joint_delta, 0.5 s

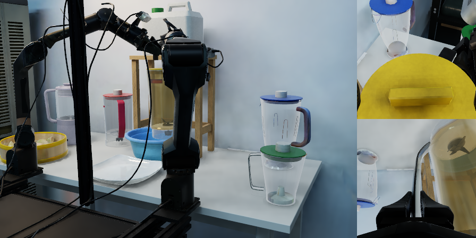R joints 32 58 -59 -25 56 39, 268 -205 295, 71 6 -70, -4 100 5, 13. L joints -40 92 -109 -33 58 35, 278 -74 420, 30 -81 -50, -94 -34 -1, 91. Camera -817 -725 421, 87 46 -18, 47 -88 -1

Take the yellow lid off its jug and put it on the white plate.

R500500500500500500487 L490502531495468512501
